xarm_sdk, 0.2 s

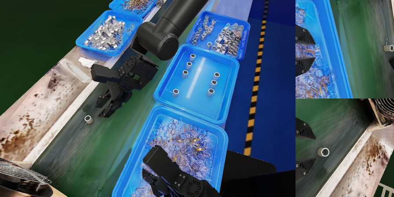R 549 -53 62, 54 45 -71, 64 -77 0, 39. L 301 73 42, 54 -19 -82, -34 -94 0, 28. Camera 282 142 596, 18 -49 -85, -94 -34 0
right.set_servo_cartesian([548.6, -53.3, 62.4, -179.9, -44.4, 40.0])
right.set_gripper_position(304)
left.set_servo_cartesian([301.1, 73.5, 41.5, -179.8, -35.3, -19.8])
left.set_gripper_position(217)

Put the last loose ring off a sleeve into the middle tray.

right.set_servo_cartesian([556.5, -47.0, 58.5, -179.8, -44.5, 39.9])
right.set_gripper_position(315)
left.set_servo_cartesian([298.9, 74.3, 39.5, -179.7, -35.1, -19.9])
left.set_gripper_position(137)
